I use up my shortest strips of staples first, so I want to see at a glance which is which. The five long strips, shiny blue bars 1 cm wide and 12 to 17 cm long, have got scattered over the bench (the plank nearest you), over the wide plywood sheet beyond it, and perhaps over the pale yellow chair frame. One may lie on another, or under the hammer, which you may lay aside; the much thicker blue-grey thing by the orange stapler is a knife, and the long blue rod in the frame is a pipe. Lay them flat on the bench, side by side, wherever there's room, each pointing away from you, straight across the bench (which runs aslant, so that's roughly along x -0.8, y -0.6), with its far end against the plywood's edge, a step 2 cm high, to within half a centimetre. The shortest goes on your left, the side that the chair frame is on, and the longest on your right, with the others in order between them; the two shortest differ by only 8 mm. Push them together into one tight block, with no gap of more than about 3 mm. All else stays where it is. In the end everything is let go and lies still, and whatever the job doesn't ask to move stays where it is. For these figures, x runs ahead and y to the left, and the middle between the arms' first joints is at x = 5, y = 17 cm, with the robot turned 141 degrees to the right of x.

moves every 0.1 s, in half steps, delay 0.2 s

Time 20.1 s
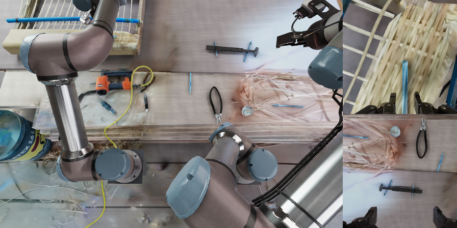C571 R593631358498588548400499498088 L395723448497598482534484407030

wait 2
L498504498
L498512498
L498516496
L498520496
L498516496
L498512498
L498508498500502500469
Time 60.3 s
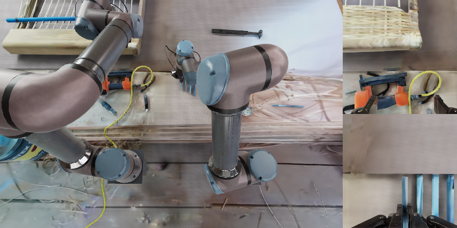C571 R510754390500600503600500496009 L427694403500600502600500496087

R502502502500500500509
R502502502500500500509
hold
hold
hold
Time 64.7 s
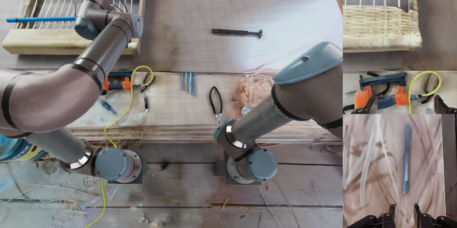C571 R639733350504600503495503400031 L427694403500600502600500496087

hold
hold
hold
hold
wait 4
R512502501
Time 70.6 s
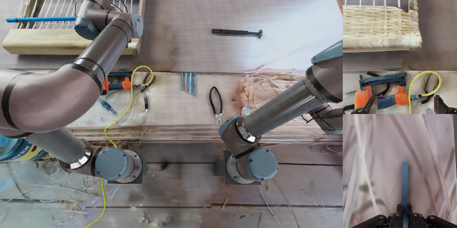C571 R664750347503600503493503400009 L427694404500600502600500496087

R488332503498464498492
R455314510498450498492
R423306514498440498492
R379328522498434500492
R342352529498432500492
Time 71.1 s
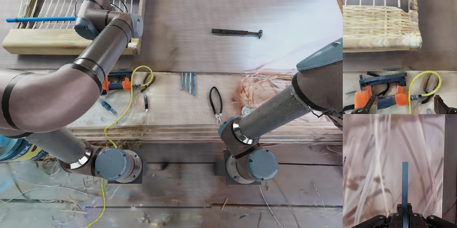C571 R662731348503600503506502400009 L427694404500600502600500496087

R312390533498430500492
R290422536498430500492
R278456537498428500492
R272478537498428500492
R270500537500428500492
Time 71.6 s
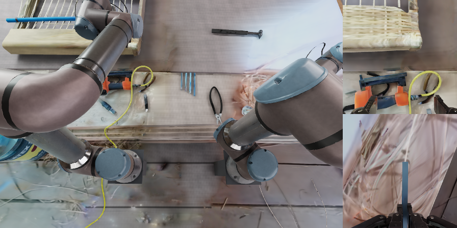C571 R638710353502600502540501408009 L427694404500600502600500496087

R268514537500428500492
R270530537500428500492
R272540537500428500492
R274554537500430500492
R276566537500430500492
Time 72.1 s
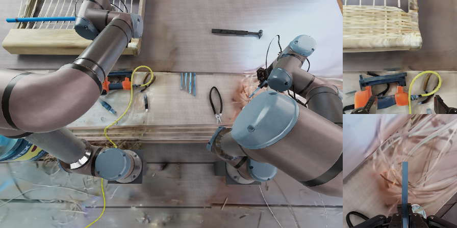C571 R604710359501600503571501429009 L427694404500600502600500496087

R280578536500430498492
R282588536500428498492
R294596532500430498492
R304600531498432500492
R326594530500440500492
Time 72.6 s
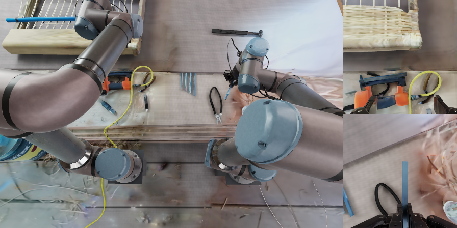C571 R570721365500600503592501460009 L427694404500600502600500496087

R345588527500446500492
R371576524500458500492
R391564519500470500492
R419548516500480500492
R439536511500488500492
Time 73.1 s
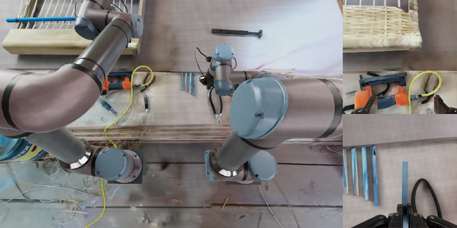C571 R545735369500600502599500489009 L427694404500600502600500496087

R462522508
R478512505
R488504505
R494500504
R498500504
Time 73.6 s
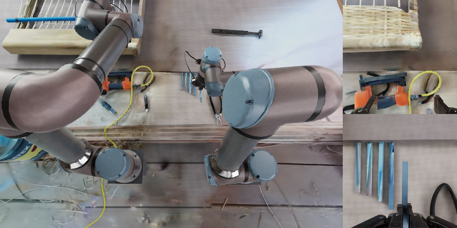C571 R537740370500600502600500496009 L427694404500600502600500496087

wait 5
R500508506
R501516512
R501538528
R502558542
R504568552
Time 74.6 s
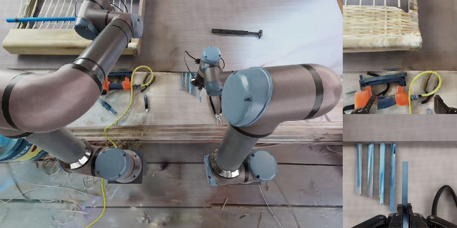C571 R536741372500600502600500496009 L427694404500600502600500496087

R503572558
R503564556
R504554552
R504540542
R504526532
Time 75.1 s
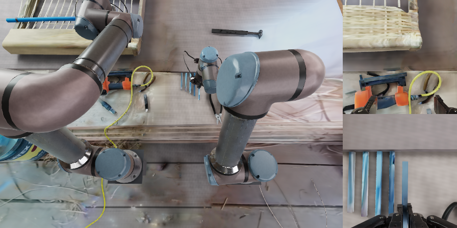C571 R536750379500600502600500496009 L427694404500600502600500496087

R503516522
R503508514
R502506508500502500514
R502504502500502500509
R502502500500502500509
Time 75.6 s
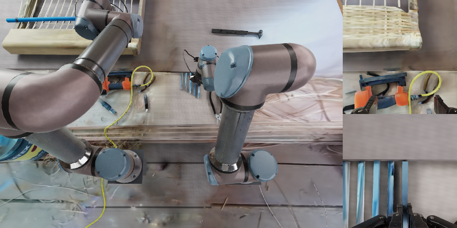C571 R536754384500600502600500496009 L427694403500600502600500496087

R502502500500500500509
hold
hold
hold
hold
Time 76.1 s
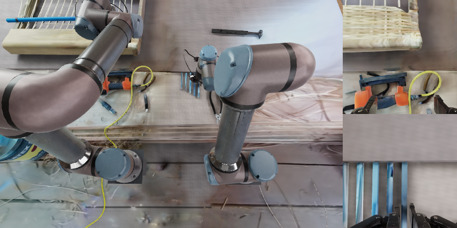C571 R536754384500600502600500495017 L427694403500600502600500496087

R500494498
R500486498
R502474500500478500540
R504462502500456498540
R514462509500420498540
R519466513500392498540
R527476519500370498540
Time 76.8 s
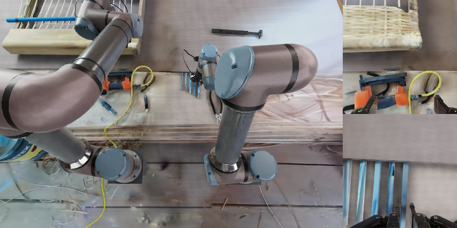C571 R537752384500600502600500504023 L427694403500600502600500496087

R531488524500356496540
R529504521500350496531
R527518519500346496530
R519530513500352496522
R514534511500358498508
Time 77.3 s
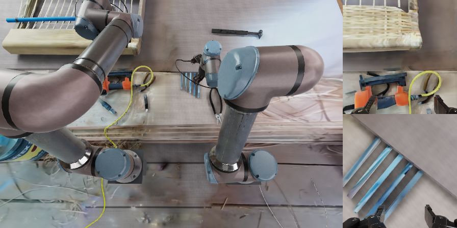C571 R541749386500600502576499565072 L427694403500600502600500496087

R506536506500382498500
R504538504500404498500
R500536502500436500500
R500534502500460500500
R500528502500478500500
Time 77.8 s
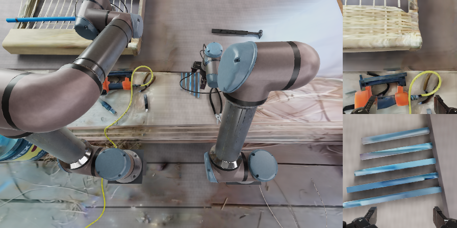C571 R543755388500600502518498598088 L427694403500600502600500496087

R500522502500490500500
R500514502
R500508502
hold
hold
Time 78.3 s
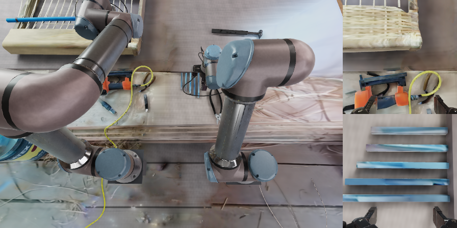C571 R543759388500600502505498600088 L427694403500600502600500496087

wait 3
R496500500
R494500500
R484500499
R474500501
R464500500
R456500500
R452500502
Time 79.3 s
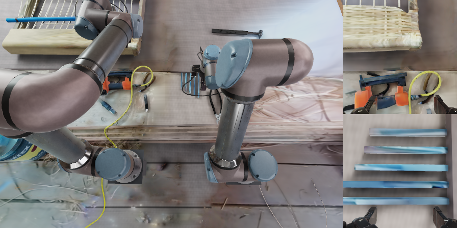C571 R541759388500600502505498600088 L427694403500600502600500496087

R448500502
R448500502
R446500501
R446500501
R446500501
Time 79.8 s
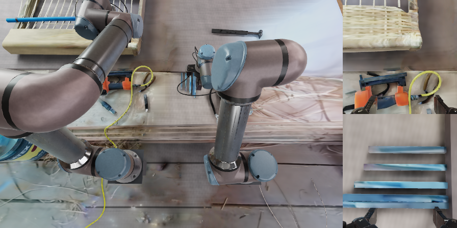C571 R534759389500600502505498600088 L427694403500600502600500496087

R448500500
R450500500
R456500498
R460502498
R470502499
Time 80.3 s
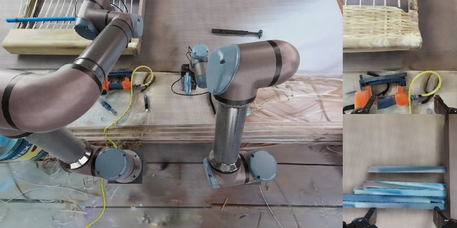C571 R527759389500600502505498600088 L427694403500600502600500496087

R476502499
R484502497
R490500496
R496500496
R502500496
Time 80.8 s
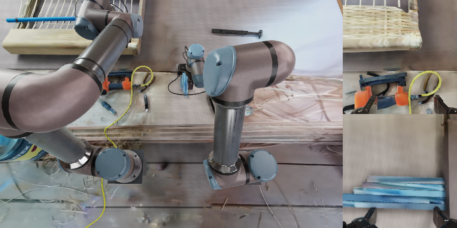C571 R523759390500600502505498600088 L427694403500600502600500496087

R502500496
R502500496
R502500496
R502500496
R502500496
R502500496
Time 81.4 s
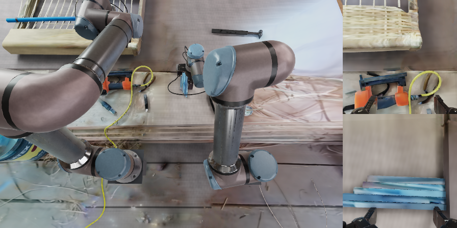C571 R523759390500600502505498600088 L427694403500600502600500496087

R500500496
R500500496
R500500496
R500500496
R500488496
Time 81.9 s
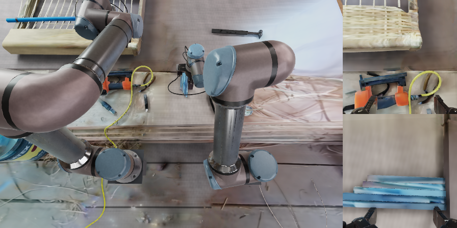C571 R523759390500600502505498600088 L427694403500600502600500496087

R500478496
R504448494
R508420492
R523386489
R535360486
R543356484
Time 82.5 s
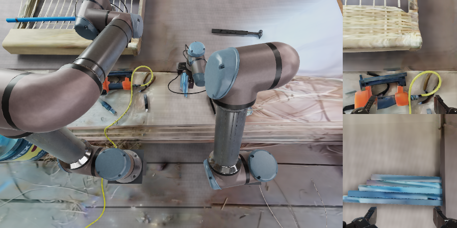C571 R523753389500600502505498600088 L427694403500600502600500496087

R549358484
R545376484
R541392486
R531418487
R525440489
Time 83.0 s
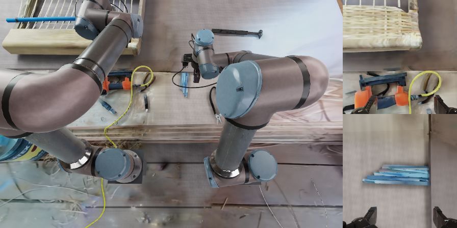C571 R529733388500600502505498600088 L427694403500600502600500496087

R514460493
R508476496
R504486498
R502492498
R502496500
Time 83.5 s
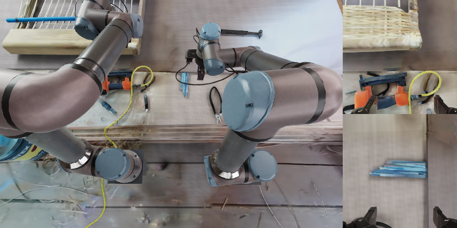C571 R533725386500600502505498600088 L427694403500600502600500496087

hold
hold
hold
hold
hold
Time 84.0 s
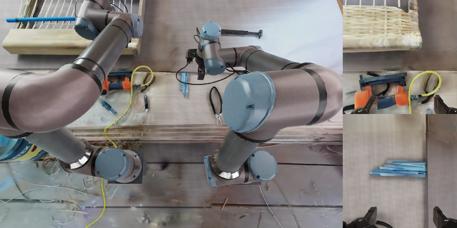C571 R533724386500600502505498600088 L427694403500600502600500496087

hold
hold
hold
hold
hold
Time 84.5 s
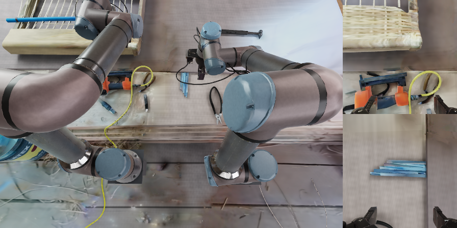C571 R533724386500600502505498600088 L427694403500600502600500496087

hold
hold
hold
hold
